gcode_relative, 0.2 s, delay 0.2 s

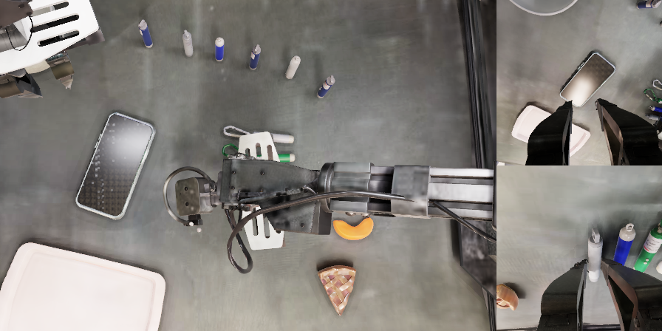R 66 -98 17, 3 -34 -94, 100 8 0, 11. L 167 184 199, 0 2 -100, 37 -93 -1, 25. Camera -3 1 701, 16 -7 -98, 0 -100 7

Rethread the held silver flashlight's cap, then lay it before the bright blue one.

T1 G91 G1 X-0.1 Y-0.7 Z7.7 A2.6 B0.0 C-0.4 S26.3
T2 G91 G1 X0.0 Y0.0 Z0.0 A0.0 B0.0 C0.0 S26.0
